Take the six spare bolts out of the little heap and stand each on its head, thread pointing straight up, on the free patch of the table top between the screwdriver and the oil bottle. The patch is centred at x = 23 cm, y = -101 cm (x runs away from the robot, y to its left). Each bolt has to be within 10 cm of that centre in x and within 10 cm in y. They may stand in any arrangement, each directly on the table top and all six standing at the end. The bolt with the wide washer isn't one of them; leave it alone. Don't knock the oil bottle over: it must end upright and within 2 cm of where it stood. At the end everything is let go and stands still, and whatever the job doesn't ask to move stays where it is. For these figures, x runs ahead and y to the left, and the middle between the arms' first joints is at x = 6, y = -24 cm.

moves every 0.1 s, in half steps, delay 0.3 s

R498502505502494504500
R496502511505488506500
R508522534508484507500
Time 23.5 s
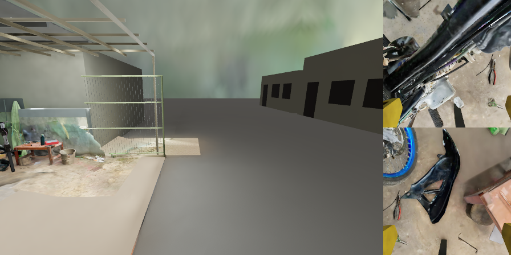C512 R000709999454585524547500589095 L000717923461590520545500589094

R522536556511482508500
R536564585510484506500
R537580600509482504500
R539586608510482502500
R538586611510480502500
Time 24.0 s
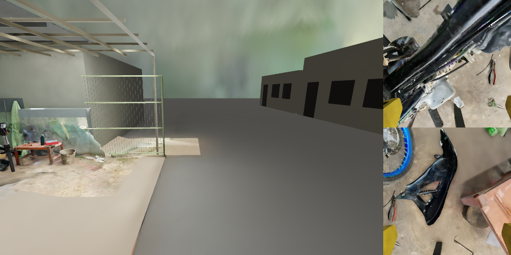C512 R000717999453585525545499589095 L000717923461590520545500589094

R540584610510482502500
R543584611510484502500
R543574615512484501500
R544568621513484500500
R545570620511486499500
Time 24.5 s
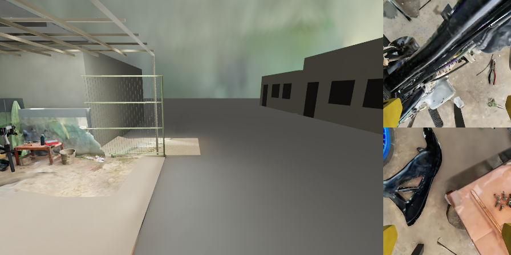C512 R000736999456586525544497590095 L000717923461590520545500589094

R545570620511488499500
R545568616509488500500
R544570610504490500500
R535558587501492502500
R524546564499494503500
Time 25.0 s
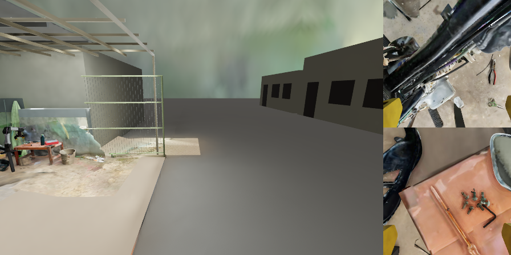C512 R000756999459588525542494591095 L000717923461590520545500589094

R508540529493494504500
R498542510488496504500
R496532496488496504500
R495522487491498500500
R496508488494498501500
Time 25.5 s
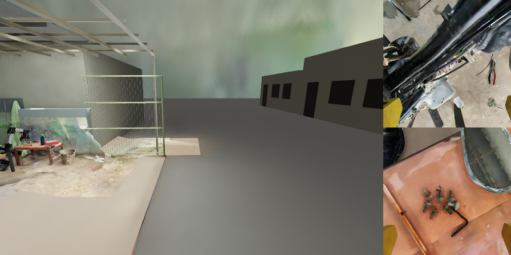C512 R000766999460589523541495591095 L000717923461590520545500589094

R496506488
R498506487
R498506487
R498506487
R498506487
R498506487494498501500
R498506487
R499504489
R498504492
R498504492
R498504492
R498504492
R498504492
R498504492
R498504492
R498504492
R496504493
R497504495
R498502496
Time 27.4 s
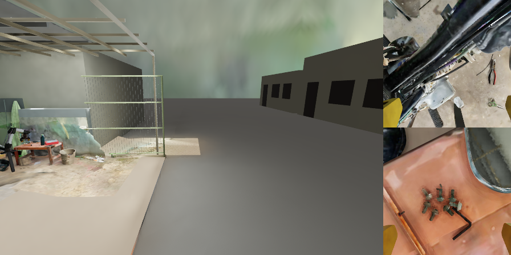C512 R000768999460589521541497591095 L000717923461590520545500589094

hold
hold
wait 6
R504510491494494488495
R512518483487488475495
R517524480482470446492
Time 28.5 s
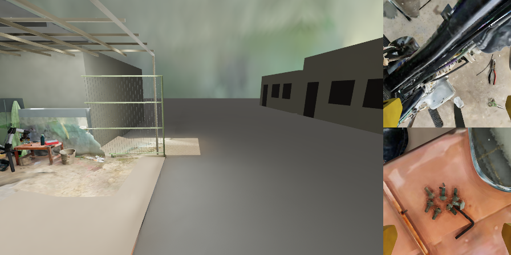C512 R000768999460589520541498591095 L000717923461590520545500589094

R515522477476454422492
R501520488482440399492
R496520493489432385492
R490520498498432382492
R487518505507436386492
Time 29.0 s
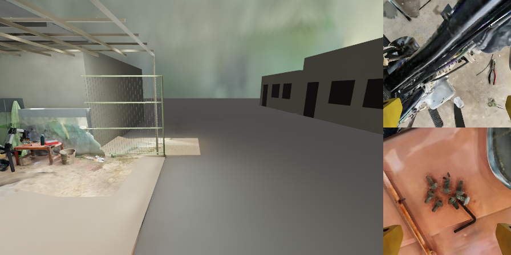C512 R000773999484599506521497598081 L000717923461590520545500589094

R494518501510450410492
R498518501513464433492
R511516499508480458492
R520520499503492474492
R518510504502500486492
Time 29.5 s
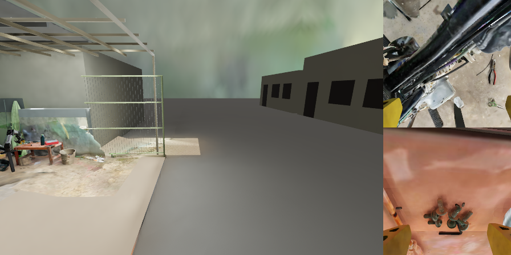C512 R000781999537592513475496597064 L000717923461590520545500589094

R511496508504502494492
R511490508504502496492
R511488508504502496492
R511488508504502496492
R509488509504502496492
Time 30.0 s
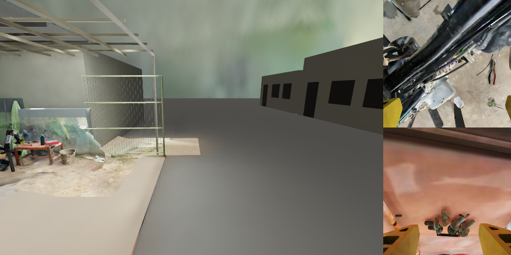C512 R000783999541590513474498596050 L000717923461590520545500589094

R509488509504502496492
R511488508504502496492
R510490506504502496492
R510490506504502496492
R510490506504502496492
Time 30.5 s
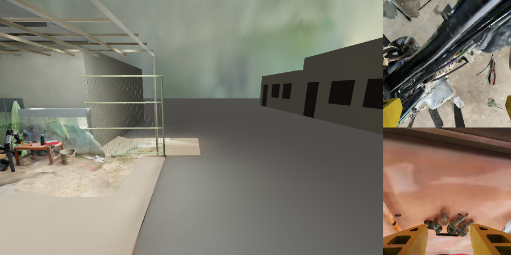C512 R000783999541590514474497596035 L000717923461590520545500589094

R512490505504502496493
R510490506504502496500
R510490506504502496500
R510490506504502496500
R510490506504502496500
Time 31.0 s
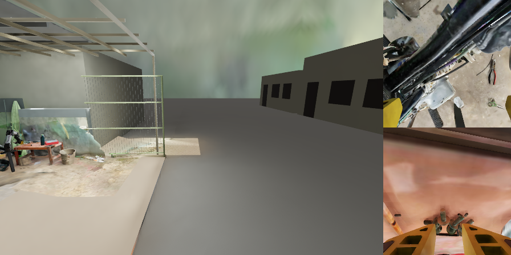C512 R000783999541590514474497596022 L000717923461590520545500589094

R521494503502504490500
R531496500500504487500
R532504497497504486500
R529512496495504487500
R521520494494502488500
R518524491494502488500
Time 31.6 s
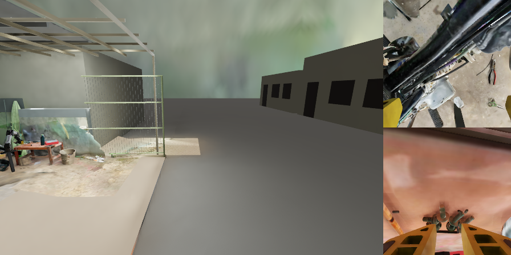C512 R000783999544589514475498597022 L000717923461590520545500589094

R509524491494500492500
R501522493495500494500
R501524493495500494500
R503526492493500495500
R498512496496500497500
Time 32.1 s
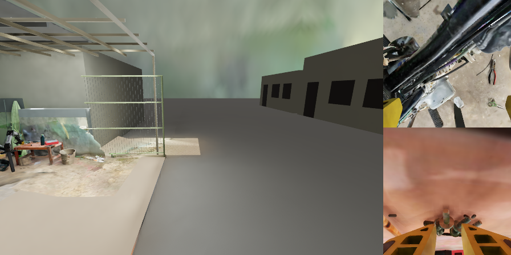C512 R000786999547588511475501597022 L000717923461590520545500589094

R493494499501498502500
R490494498
R493496499
R495496498
R495496498
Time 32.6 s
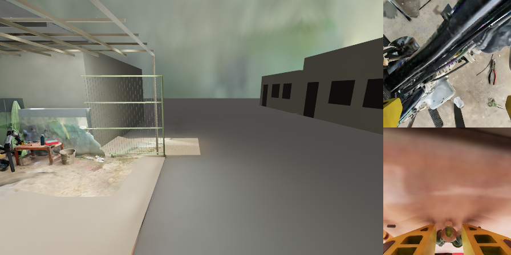C512 R000788999547588510475502597022 L000717923461590520545500589094

R495496498
R495496498
R495494498
R496496497
R497496499
R497494499
R496496497
R496494497
R497494499
R503476505506500499500
R506456512511502499500
R501474506506500499500
R496494500503500496500
R493494499
R496492500
R502498499
R507504496499500494500
R507510496496500493500
R508516494496500493500
R502506495497500495500
R498494496501498497500
R498496496
R498496496
R498496496
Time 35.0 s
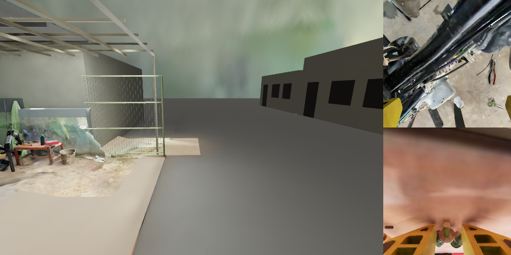C512 R000788999548587510475502597022 L000717923461590520545500589094

R498496496
R498496496
R498496496
R498496496
R498496496
R498496496
R501496497
R502496499
R504496498
R504496498
R504512498496500497495
R504526496496500496495
R504524496496500496492
R504522496496500496492
